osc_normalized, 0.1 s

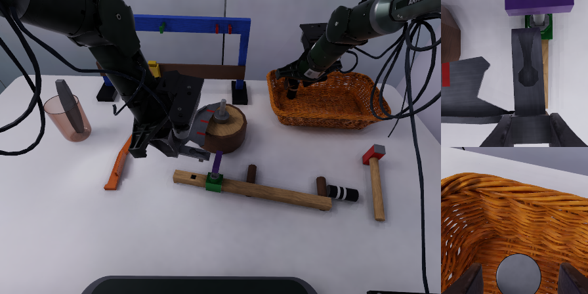R 537 -237 69, 48 8 -87, 22 -97 3, 48. L 276 59 103, -5 -29 -96, -99 15 0, 24. Camera -19 -18 439, 65 -3 -76, 0 -100 3

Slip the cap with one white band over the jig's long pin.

[0.005, 0.001, -0.010, 0.000, 0.000, 0.000, 0.04, 0.000, 0.000, 0.000, 0.000, 0.000, 0.000, 1.00]
